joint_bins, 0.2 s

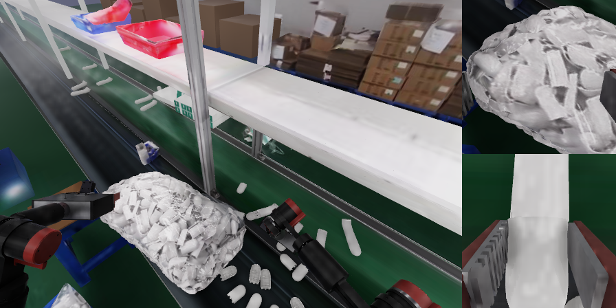R joints 134 -104 -118 -41 -17 78 76, 523 -198 31, 34 -33 -88, -69 -73 0, 32. L joints -90 -87 113 -141 15 93 -16, 512 382 311, 76 0 -65, -1 -100 -1, 70. Torso joints 661. Base. Camera 104 -2 828, 75 1 -66, 0 -100 -1

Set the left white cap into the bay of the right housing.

128 128 128 128 128 128 128 107 128 128 128 128 128 128 128 255 128 128 128 128
